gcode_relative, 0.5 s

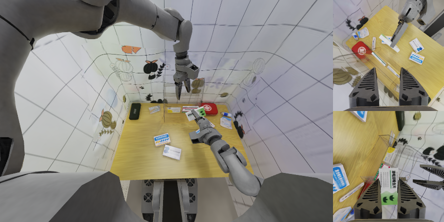R 417 -164 212, 90 13 -42, 34 42 84, 65. L 526 -87 304, -8 -17 -98, -68 73 -7, 88. Base. Head 0 53. Camera 53 25 745, 60 1 -80, 1 -100 0

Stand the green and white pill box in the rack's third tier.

T1 G91 G1 X33.5 Y9.1 Z27.5 A-1.9 B-7.2 C2.3 S62.1
T2 G91 G1 X-4.9 Y-27.3 Z28.3 A-3.1 B6.1 C19.6 S75.9
